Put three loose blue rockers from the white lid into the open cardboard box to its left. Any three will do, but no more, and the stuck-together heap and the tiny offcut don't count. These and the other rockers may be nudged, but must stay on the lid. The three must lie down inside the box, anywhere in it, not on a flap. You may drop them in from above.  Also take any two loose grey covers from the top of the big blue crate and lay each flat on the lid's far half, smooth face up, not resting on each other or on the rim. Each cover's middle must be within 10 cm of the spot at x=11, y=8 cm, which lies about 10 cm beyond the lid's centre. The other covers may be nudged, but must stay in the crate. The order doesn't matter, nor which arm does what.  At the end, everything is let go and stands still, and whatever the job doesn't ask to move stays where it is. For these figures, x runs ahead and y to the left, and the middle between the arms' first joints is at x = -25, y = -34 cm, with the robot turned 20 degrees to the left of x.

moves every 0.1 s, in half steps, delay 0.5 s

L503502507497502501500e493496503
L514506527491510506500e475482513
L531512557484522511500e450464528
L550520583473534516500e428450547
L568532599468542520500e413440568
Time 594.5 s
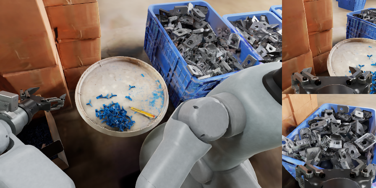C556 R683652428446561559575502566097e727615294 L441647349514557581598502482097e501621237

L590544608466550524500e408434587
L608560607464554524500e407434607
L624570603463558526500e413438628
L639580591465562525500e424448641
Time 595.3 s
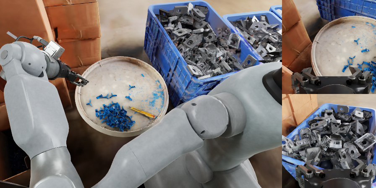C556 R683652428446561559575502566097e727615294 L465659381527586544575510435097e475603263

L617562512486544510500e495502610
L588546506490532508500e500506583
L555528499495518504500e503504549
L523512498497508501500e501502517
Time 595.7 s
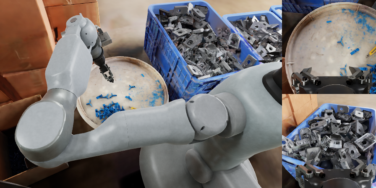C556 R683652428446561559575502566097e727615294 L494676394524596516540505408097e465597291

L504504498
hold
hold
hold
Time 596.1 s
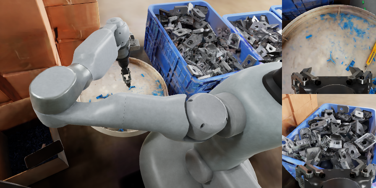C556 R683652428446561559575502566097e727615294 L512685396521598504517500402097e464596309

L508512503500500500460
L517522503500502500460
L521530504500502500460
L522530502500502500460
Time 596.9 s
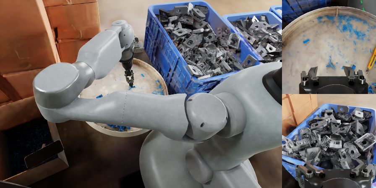C556 R683652428446561559575502566097e727615294 L515689397520598503516500401056e464597313

L499522502
L501524498
L501514498500500500477
L500506500500500500477
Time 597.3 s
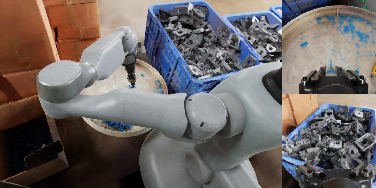C556 R683652428446561559575502566097e727615294 L518695396521598503514500401024e464598316

L499500502502500501487
hold
hold
hold
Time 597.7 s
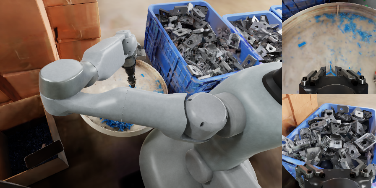C556 R683652428446561559575502566097e727615294 L518699397521598502514499401014e465598317

L501488498
L501476498
L500452500
L501436503
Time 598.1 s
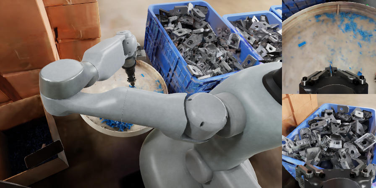C556 R683652428446561559575502566097e727615294 L518699397521598503514500401002e465598317

L501426506
L501428503e501464494
L501456503e501472498
L499486502
hold
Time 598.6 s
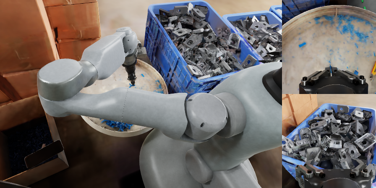C556 R683652428446561559575502566097e727615294 L518691396520598503514500401002e464596315

hold
hold
L471502505501494503499e498500492
L386508516504478509499e495504462
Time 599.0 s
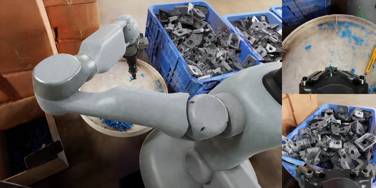C556 R683652428446561559575502566097e727615294 L518682397521598503515500401002e464592314

L266514512507458519499e495510421
L165520470508440529499e498516386
L277512465503458518499e500512425
L257514410497452520499e508514420
L187520326494442529499e518520391
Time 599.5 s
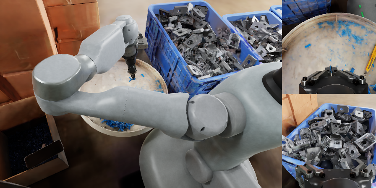C556 R683652428446561559575502566097e727615294 L510683398518598505519502402002e464592310

L254520347495450520499e516516411
L304520312488454516499e519514425
L301514260484452518499e526518417
L349516295487458513499e523516429
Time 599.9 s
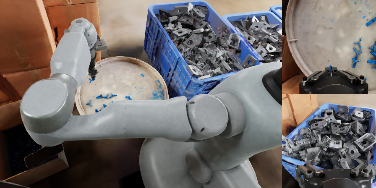C556 R683652428446561559575502566097e727615294 L459686391499599511547510412002e465595293

L413514340489472507499e520514453
L440504388492482505499e515508469
L458508408496482502499e511506474
L490502478
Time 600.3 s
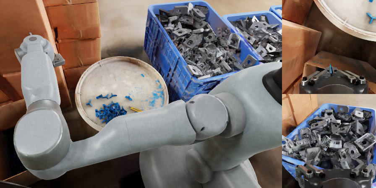C556 R683652428446561559575502566097e727615294 L407690349480598498574514434002e468598278

L500498504
hold
hold
hold
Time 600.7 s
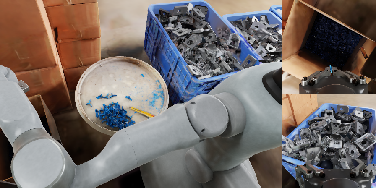C556 R683652428446561559575502566097e727615294 L395693324478597489583513446002e471600268

L498500499500500500535
L500500500500500500535
L500500500500500500528
L500500500500500500509
hold
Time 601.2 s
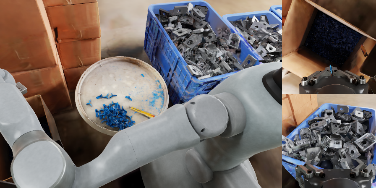C556 R683652428446561559575502566097e727615294 L395692324478597490583513446002e472600267

hold
hold
hold
hold
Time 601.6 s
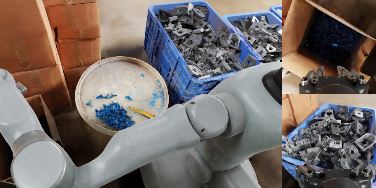C556 R683652428446561559575502566097e727615294 L395692324478597490583513446036e472600267

hold
hold
hold
L517500525502506497500e498498503
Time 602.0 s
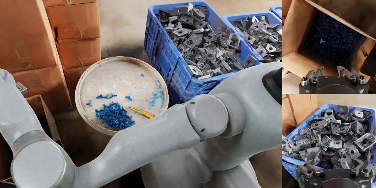C556 R683652428446561559575502566097e727615294 L395692324478597490583513446036e472600267

L569500586511518486500e495498511
L644494663521532473500e492496521
L713480706528546463500e486494529
L767464704527556456500e486492534
L673474612515536472500e492494521
L677468582512536472500e493496519
L721456576513540464500e493496519
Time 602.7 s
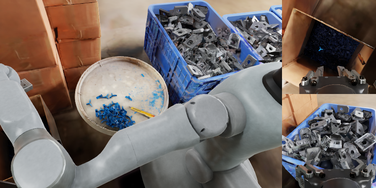C556 R683652428446561559575502566097e727615294 L409693340487599500578510439036e471600269

L735446569512546465500e490494527
L651462530508530479500e495496516
L560484509503512492500e500498504
L513498501
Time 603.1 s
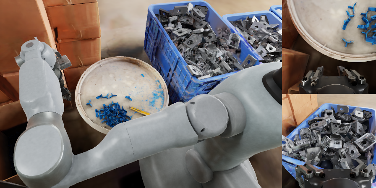C556 R683652428446561559575502566097e727615294 L449687368514598515560503420036e469599275

hold
hold
hold
L511518505
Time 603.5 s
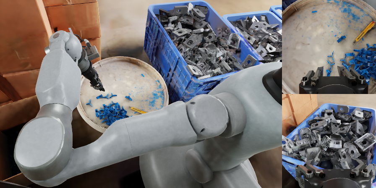C556 R683652428446561559575502566097e727615294 L482679378534593515542500409036e468598277

L521536511
L533552511500498500500
L536556513
L535554508498498499500
L531548507
L517540503
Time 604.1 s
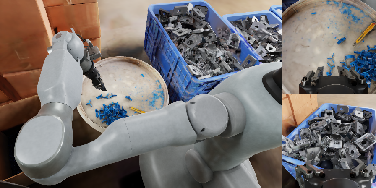C556 R683652428446561559575502566097e727615294 L484682379534593516542500409036e467598279

L510532499
L503528499
L500526500
L500516500500500500464
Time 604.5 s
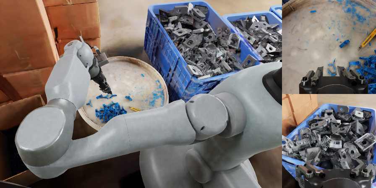C556 R683652428446561559575502566097e727615294 L490693382533593517544500410036e466597282

L500506500500498500464
L500502500500500500476
L501502498500500500483
L501502498500500500483
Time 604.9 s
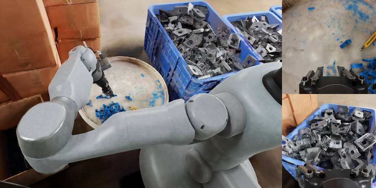C556 R683652428446561559575502566097e727615294 L491698382534593516544500410036e466597285

L501500498500500500483
L500488500
L500476500
L498450503
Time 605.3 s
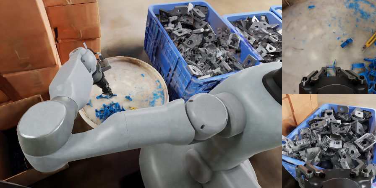C556 R683652428446561559575502566097e727615294 L491699382534593516544500410018e466597285

L501434503
L501426506
L501428506
L500456504
L500482504
hold
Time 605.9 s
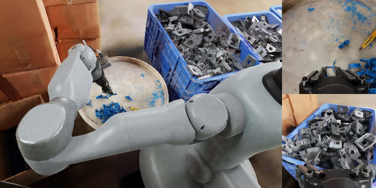C556 R683652428446561559575502566097e727615294 L491691381534593515544499410018e466597283

hold
hold
L474500500501496503490e500500496
L399508496500486514490e505504484
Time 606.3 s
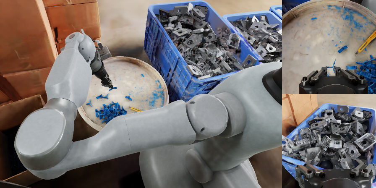C556 R683652428446561559575502566097e727615294 L491682382534593516544500410018e467597281

L303516476500472526490e509508470
L229518440498458534490e515514457
L194520390491450537490e518520452
L313512419493468522490e511516471
L326516387490468520490e512518472
L298522332482462524490e516524467
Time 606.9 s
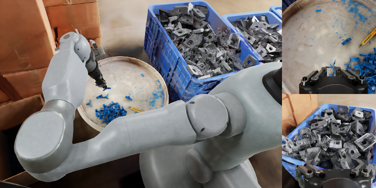C556 R683652428446561559575502566097e727615294 L472684380523596519551505414018e468598278

L352520363486466515490e512520472
L396520369488472509490e510520480
L402516366486476510490e511520483
L422524369487476506490e512518481
